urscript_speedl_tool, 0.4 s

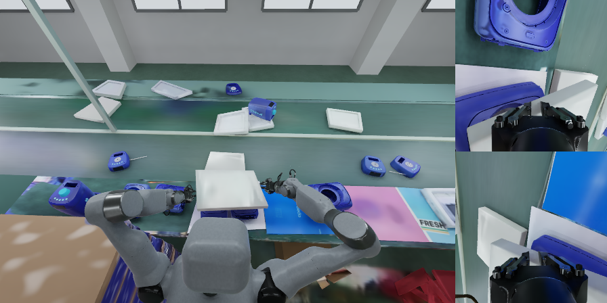R 203 1040 606, -40 76 51, 19 61 -77, 16. L -212 1043 553, 29 79 54, -12 -53 84, 16. Camera 1191, -1 76 65, 100 1 0

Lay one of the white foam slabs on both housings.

speedl(in_tool([-0.028, 0.073, -0.041, 0.01, -0.02, -0.02]), a=5) # right
rq_move(212) # right
speedl(in_tool([-0.010, -0.084, -0.043, -0.02, 0.01, -0.01]), a=5) # left
rq_move(211) # left
